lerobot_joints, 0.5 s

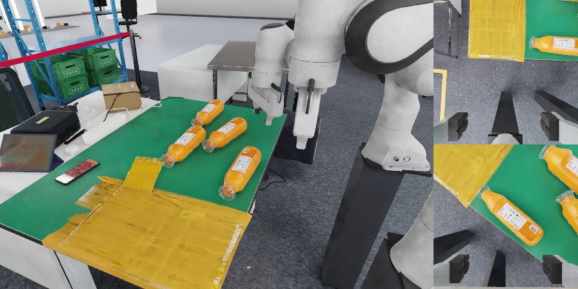R joints 13 2 9 -139 0 143 34, 454 -64 260, 2 2 -100, 55 -83 0, 78. L joints -1 -38 -1 -158 0 119 44, 327 240 371, -2 1 -100, -2 -100 -1, 78. Camera 350 775 639, 26 -82 -51, -95 -30 0
{"right_j1.pos": 12.9, "right_j2.pos": 2.1, "right_j3.pos": 9.3, "right_j4.pos": -139.4, "right_j5.pos": -0.1, "right_j6.pos": 142.8, "right_j7.pos": 33.8, "right_grip.pos": 100, "left_j1.pos": -1.1, "left_j2.pos": -38.2, "left_j3.pos": -0.9, "left_j4.pos": -158.3, "left_j5.pos": 0.2, "left_j6.pos": 118.9, "left_j7.pos": 44.0, "left_grip.pos": 100}

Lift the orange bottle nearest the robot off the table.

{"right_j1.pos": 14.9, "right_j2.pos": 20.0, "right_j3.pos": 11.1, "right_j4.pos": -125.8, "right_j5.pos": -6.2, "right_j6.pos": 145.8, "right_j7.pos": 23.8, "right_grip.pos": 100, "left_j1.pos": -1.1, "left_j2.pos": -38.2, "left_j3.pos": -0.9, "left_j4.pos": -158.3, "left_j5.pos": 0.2, "left_j6.pos": 118.9, "left_j7.pos": 44.0, "left_grip.pos": 100}
